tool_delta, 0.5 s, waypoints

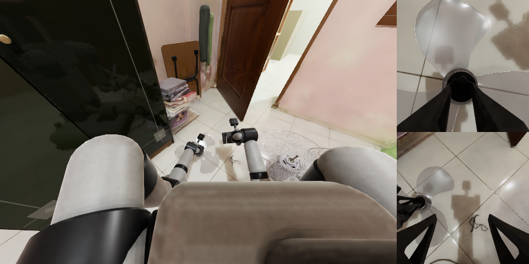R 205 549 468, -6 79 61, 99 -1 11, 87. L 8 719 499, 29 82 50, 86 0 -50, 33. Base. Camera 786, 0 73 69, 100 0 0

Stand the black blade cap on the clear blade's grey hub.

R500500500500500500501 L500498500500500499525 B500500500
